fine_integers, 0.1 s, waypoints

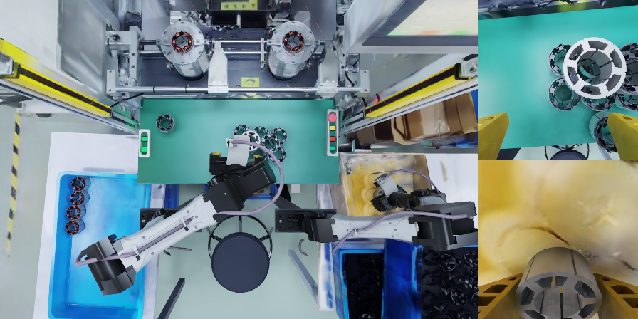R 62 -594 30, 0 2 -100, 49 -87 -2, 60. L 210 4 336, 52 -2 -85, -7 -100 -2, 93. Camera 169 -4 1078, 5 0 -100, 0 -100 0
6241,-59438,3025,-30179,-7951,-58,6001,20968,443,33612,30207,-1081,8534,9308

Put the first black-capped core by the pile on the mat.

7557,-57116,10468,-30240,-8056,-122,5462,22568,4614,34801,29179,-3387,7501,9382
